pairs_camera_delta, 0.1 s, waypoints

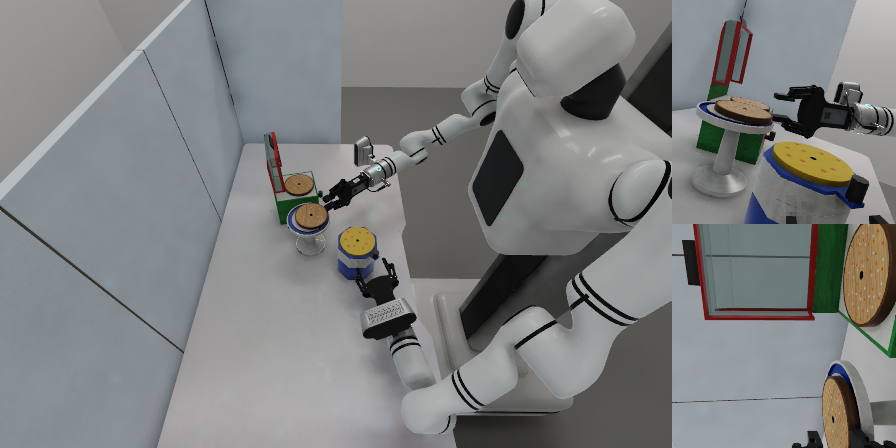R -21 -57 813, -80 50 -32, 5 59 80, 29. L 90 109 741, -21 -62 76, 93 -38 -5, 62. Camera 730, 0 -64 -77

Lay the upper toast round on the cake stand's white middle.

R: position x=-8 y=+2 z=-3 rotation rx=+0.0 ry=+0.1 rz=+0.4 grip=+1
